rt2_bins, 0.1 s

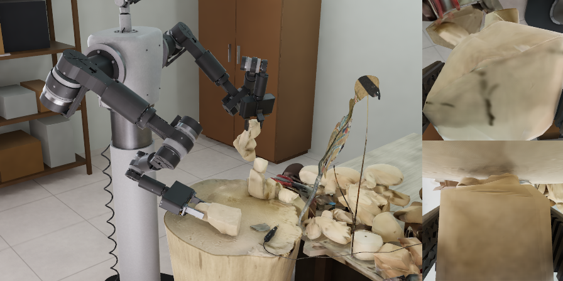R 377 -195 73, 93 7 -35, -6 100 3, 60. L 417 301 237, -19 21 -96, -70 -71 -2, 61. Camera 948 -1675 914, -32 88 -34, 94 34 0

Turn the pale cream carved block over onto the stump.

0 128 128 126 127 136 129 194 128 128 128 128 128 128 191
